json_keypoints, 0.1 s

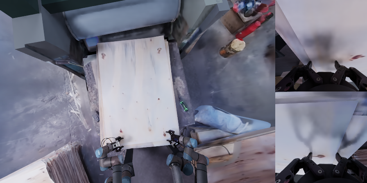R 335 -209 114, 12 63 -76, -99 13 -5, 88. L 372 288 114, -9 -64 -77, 98 -21 6, 88. Camera 778 36 1390, 10 -2 -99, -21 -98 0
{"right": {"points": [320.7, -285.4, 205.6, 388.0, -216.1, 116.4, 281.4, -202.5, 111.4]}, "left": {"points": [382.3, 364.2, 206.4, 424.1, 277.0, 117.4, 318.9, 299.0, 111.4]}}

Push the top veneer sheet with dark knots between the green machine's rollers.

{"right": {"points": [336.7, -290.5, 205.8, 404.1, -221.3, 116.6, 297.5, -207.9, 111.3]}, "left": {"points": [395.0, 358.6, 207.5, 437.4, 271.8, 118.3, 332.0, 293.1, 112.5]}}
